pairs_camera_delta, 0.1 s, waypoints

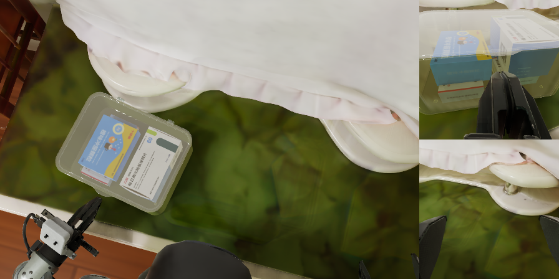R 290 202 777, -15 -86 48, 99 -11 11, 82. L -213 120 909, 60 -74 30, 80 58 -16, 0. Camera 974, 0 -23 -97

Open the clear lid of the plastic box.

L: position x=+6 y=-14 z=-9 rotation rx=-0.4 ry=-0.2 rz=+0.4
